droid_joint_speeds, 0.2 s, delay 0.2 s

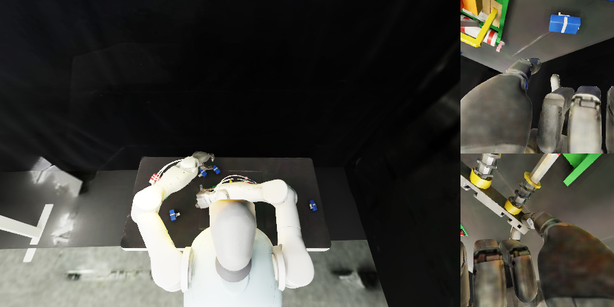R joints 96 -1 -37 80 -136 -10 6, 396 154 74, 38 14 -92, 9 -99 -12, 7, tips -32 -89 196, -31 -105 199, -18 -76 102, 2 -77 94, 20 -85 82. L joints 93 -34 -25 66 -75 -3 -2, 614 107 147, 10 -38 -92, 99 -3 12, 27, tips -46 82 195, -45 116 196, -20 77 100, 0 79 94, 18 86 83. Camera -91 25 1366, 54 -2 -84, -2 -100 1

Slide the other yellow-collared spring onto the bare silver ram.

[-0.01, 0.00, 0.00, 0.00, 0.00, -0.01, 0.00, 1.00, 0.000, 0.000, 0.000, 0.000, 0.000, 0.000, 0.000, 0.000, 0.000, 0.000, 0.000, 0.000, 0.000, 0.000, 0.000, 0.00, 0.00, 0.00, 0.00, 0.00, 0.00, 0.00, 0.69, 0.000, 0.000, 0.000, 0.000, 0.000, 0.000, 0.000, 0.000, 0.000, 0.000, 0.000, 0.000, 0.000, 0.000, 0.000]
